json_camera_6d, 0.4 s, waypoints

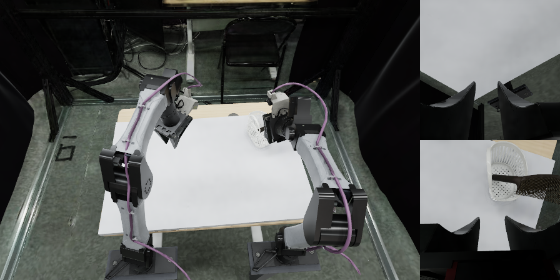R 219 -27 920, -26 -19 95, 93 -31 20, 40. L -130 6 865, 13 48 87, 83 43 -36, 35. Camera 923, 1 -56 -83
{"right": {"position": [0.219, -0.027, 0.920], "rotation": [-0.260, -0.931, -0.257, 0.929, -0.314, 0.195], "gripper": 0.040}, "left": {"position": [-0.130, 0.006, 0.865], "rotation": [0.545, -0.764, 0.346, 0.829, 0.428, -0.360], "gripper": 0.035}}

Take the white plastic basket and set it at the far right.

{"right": {"position": [0.219, -0.037, 0.912], "rotation": [-0.277, -0.920, -0.277, 0.922, -0.336, 0.194], "gripper": 0.040}, "left": {"position": [-0.130, 0.006, 0.865], "rotation": [0.545, -0.764, 0.345, 0.829, 0.429, -0.360], "gripper": 0.034}}
